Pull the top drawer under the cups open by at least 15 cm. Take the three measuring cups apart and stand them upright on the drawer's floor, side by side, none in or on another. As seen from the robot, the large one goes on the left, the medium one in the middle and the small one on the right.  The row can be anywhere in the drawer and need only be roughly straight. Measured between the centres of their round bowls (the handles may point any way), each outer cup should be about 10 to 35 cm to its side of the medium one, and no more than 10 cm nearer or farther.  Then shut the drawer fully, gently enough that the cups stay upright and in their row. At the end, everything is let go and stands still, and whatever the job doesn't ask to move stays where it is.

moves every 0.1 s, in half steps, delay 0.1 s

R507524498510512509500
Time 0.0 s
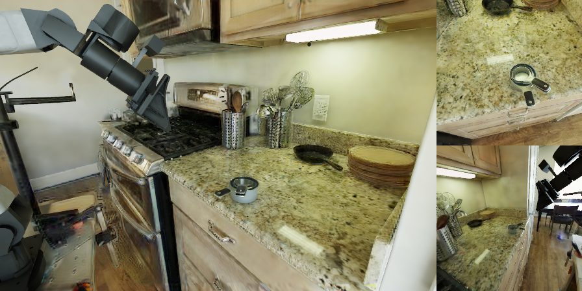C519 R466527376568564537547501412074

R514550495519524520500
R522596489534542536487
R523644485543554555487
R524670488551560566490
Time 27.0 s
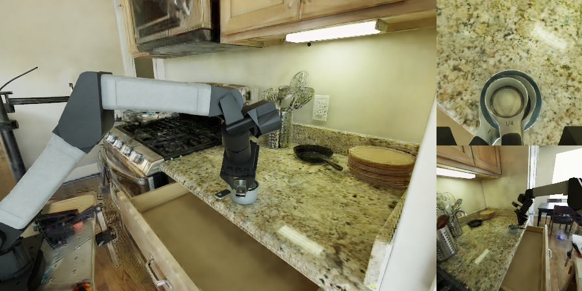C519 R511571376515581557596502472036

R497512495
R497512495
R497512497
R497510497
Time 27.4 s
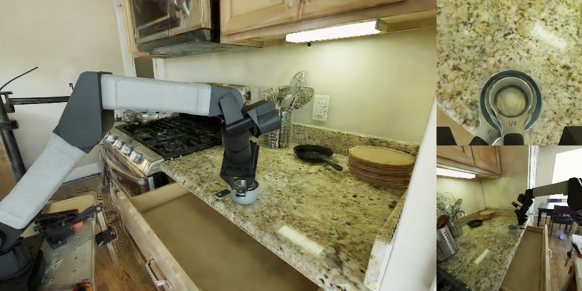C519 R511571376515581556596502472036

R496510499
R498510499
R500508500
R501508498
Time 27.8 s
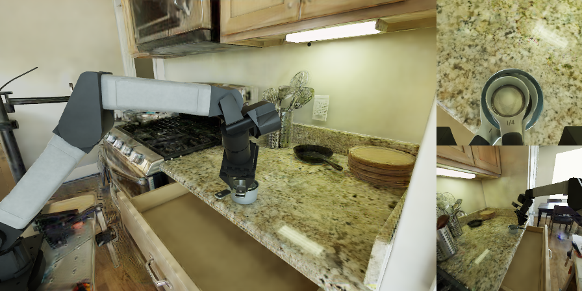C519 R511571376514582556596502473036

R501508498
R502506501
R500506500
R502506501
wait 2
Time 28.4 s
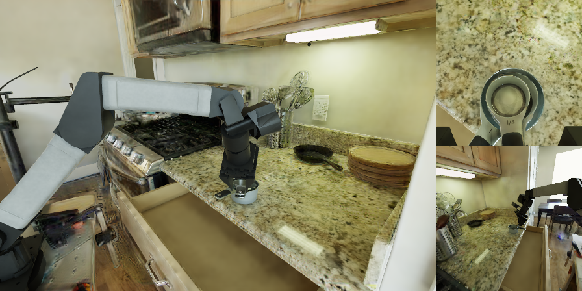C519 R511572376514582556596502473036

hold
hold
hold
hold
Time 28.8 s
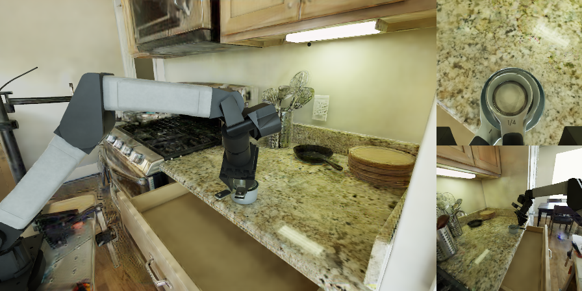C519 R511573376513582556596503473036

hold
hold
hold
hold
R504500501
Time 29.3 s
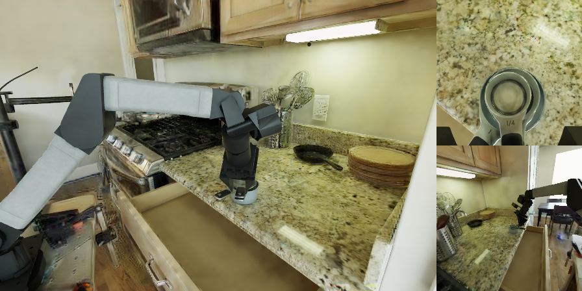C519 R511573376513582556596503473036

R508502502
R508502502
R506496502
R504486501
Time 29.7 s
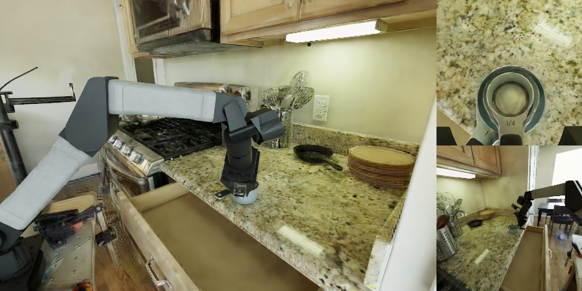C519 R511575376512582556596504473036

R504484501
R504484501
R504484501
R504486501
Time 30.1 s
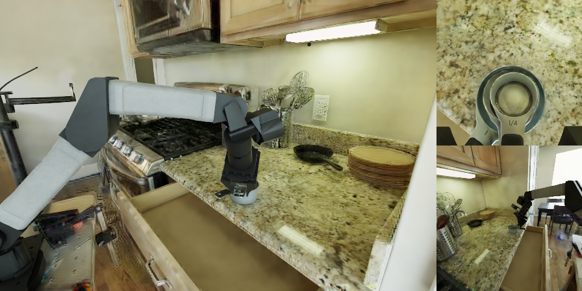C519 R511575376512582556596504473036

R502486501
R502488501
R502488501
R500490500
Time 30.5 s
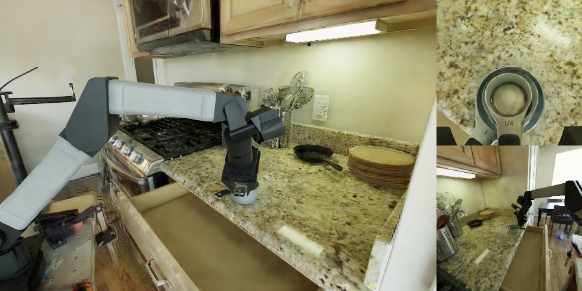C519 R512575376513582556596504473036

R500492500
R498492499
R498492499
R498494499
R500494500
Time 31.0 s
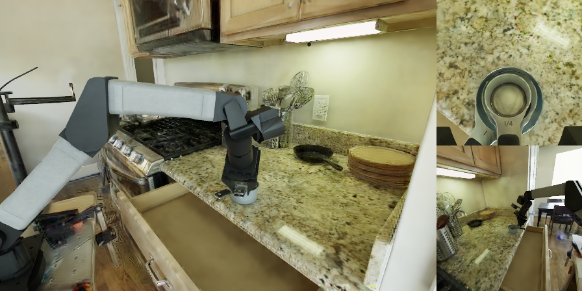C519 R512574376513582556596503473036

R498494499
R498494499
R498494499
R498494499
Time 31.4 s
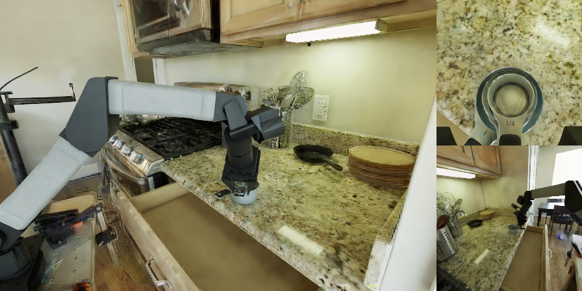C519 R512574376513582556596503473036

R498494499
hold
hold
R498506499
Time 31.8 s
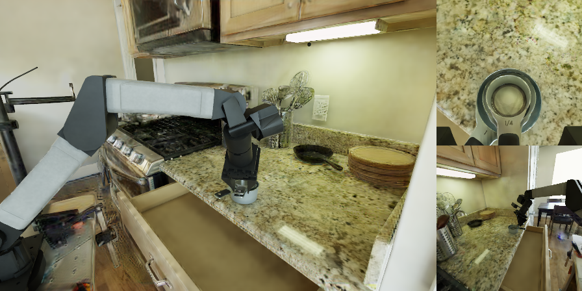C519 R512573376514582556596502473036

R498506499
R498506499
R500504500
hold
hold
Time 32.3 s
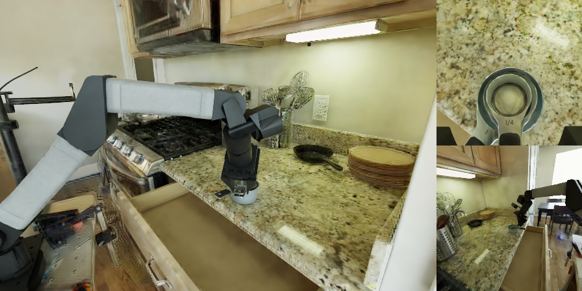C519 R512573376513582556596503473036

hold
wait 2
R502498501
R502496501
R502496501
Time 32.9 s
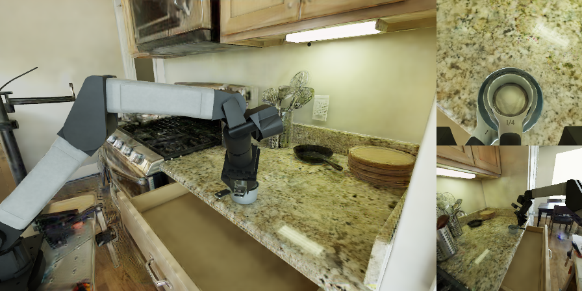C519 R511573376513582556596503473036

R504496501
R506494502
R506496502
R504498501
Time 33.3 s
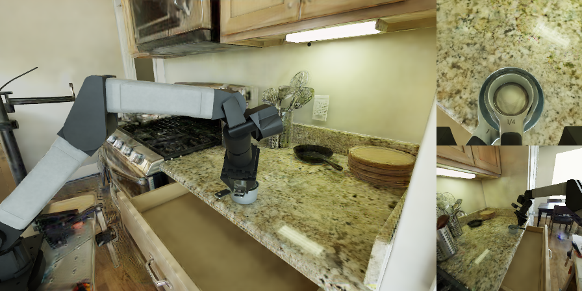C519 R511573376513582556596503473036

hold
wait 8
R500504500500500500496
hold
hold
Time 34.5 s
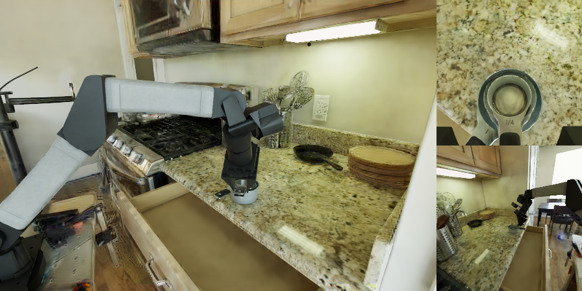C519 R512572376514582556596502473032

R498504499
R498504499
R498504499
R496504499
R496504499
R496504499
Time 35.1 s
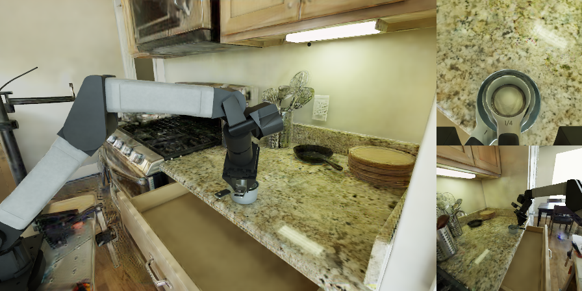C519 R512572376514582556596502473031

hold
hold
hold
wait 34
R499500502500500500511
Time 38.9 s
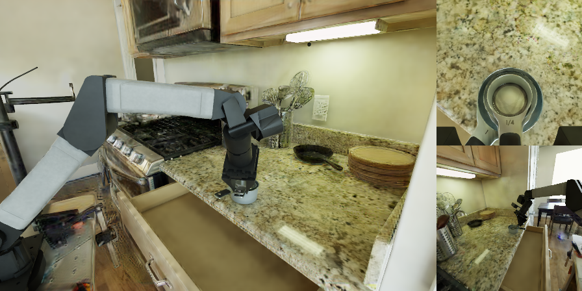C519 R512573376514582556596503473031

R498498506500500500511
R497500510
R496498514500496500500
R496498514
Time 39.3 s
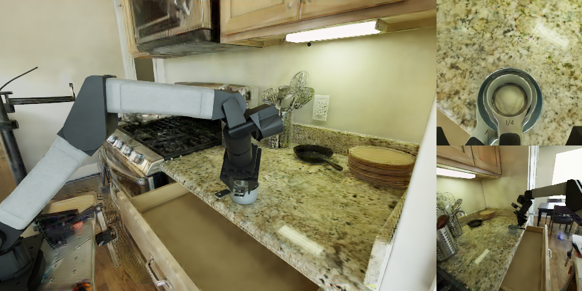C519 R512573376514582556596503473042

R496496514
R497498512
R498498508
R498498508
